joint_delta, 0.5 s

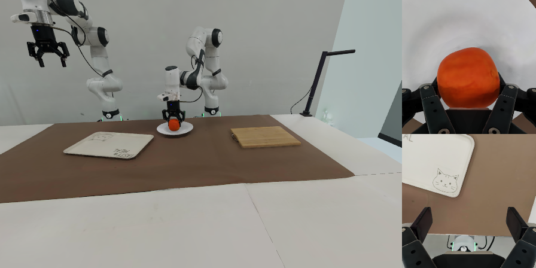R joints 2 -5 -4 -91 -1 87 -3, 527 -413 397, 1 0 -100, 5 -100 0, 88. L joints -23 2 -18 -136 -1 138 -19, 400 112 38, -4 -1 -100, -29 -96 2, 67. Camera 1493 172 453, -91 9 -40, 10 99 -1

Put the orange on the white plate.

L497496505491524516477460
